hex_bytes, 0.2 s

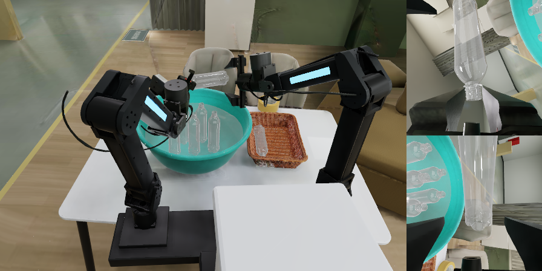R 89 468 902, -54 37 76, -5 -91 41, 85. L -59 444 845, 3 -2 100, -45 89 3, 24. Camera 847, 1 62 79, 100 -1 0

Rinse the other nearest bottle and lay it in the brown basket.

80A8048098008008000008347E980280A7E37D0FFF
